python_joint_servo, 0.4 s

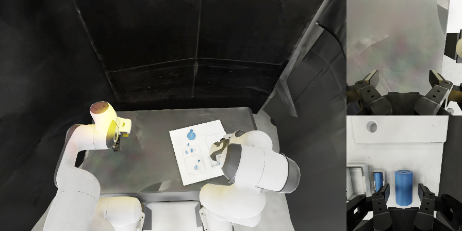R joints -26 -2 4 -170 0 167 -78, 296 -369 42, -1 1 -100, 19 -98 -1, 50. L joints 0 -41 -1 -153 1 112 45, 331 248 311, 1 2 -100, -100 3 -1, 85. Camera -85 -27 1222, 52 -1 -85, -5 -100 -2
right.servo_j([-0.452, -0.038, 0.076, -2.966, 0.008, 2.917, -1.360])
right.gripper.move(0.050)
left.servo_j([-0.006, -0.722, -0.018, -2.665, 0.010, 1.952, 0.789])
left.gripper.move(0.085)

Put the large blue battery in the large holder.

right.servo_j([-0.454, -0.038, 0.076, -2.966, 0.007, 2.917, -1.360])
right.gripper.move(0.010)
